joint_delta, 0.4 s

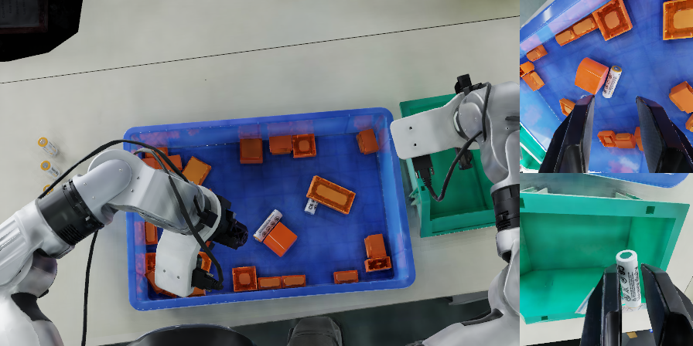R joints -79 -80 72 29 5 -13 70, 332 -308 110, 25 1 -97, 95 19 25, 14. L joints -82 37 -63 5 12 -56 -72, 219 -16 100, -8 -35 -93, 46 82 -35, 29. Camera 75 -42 932, 26 -2 -97, -9 -100 0

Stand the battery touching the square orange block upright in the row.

R500500500500500500500486 L479425478516580467494501
